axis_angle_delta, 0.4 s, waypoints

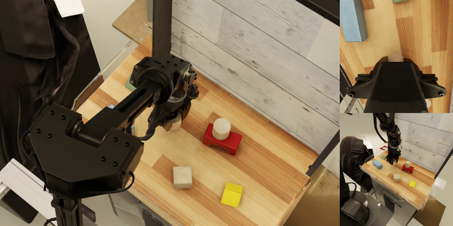R 293 67 44, -3 0 -100, 98 -19 -3, 28. Camera 11 -147 849, 32 25 -91, 62 -79 0

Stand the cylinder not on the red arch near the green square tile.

position: 0.8 4.2 0.2; rotation: -0.14 -0.45 0.88 1.1; gripper: 0.0
